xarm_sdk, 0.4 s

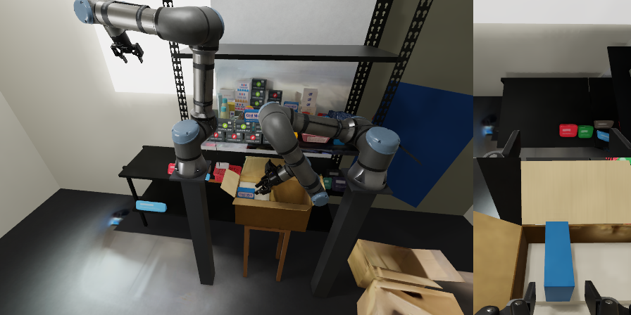R 103 79 -188, 4 72 -69, 100 -5 0, 53. L 383 771 413, 47 -4 -88, -3 -100 3, 87. Camera -798 95 629, 83 9 -56, 10 -99 0
right.set_servo_cartesian([102.5, 78.9, -187.8, 179.7, -46.2, 87.5])
right.set_gripper_position(518)
left.set_servo_cartesian([382.5, 770.7, 413.0, 178.3, -28.3, -0.6])
left.set_gripper_position(841)

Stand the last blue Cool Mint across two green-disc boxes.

right.set_servo_cartesian([105.2, 132.2, -211.1, 179.9, -46.5, 87.4])
right.set_gripper_position(520)
left.set_gripper_position(846)
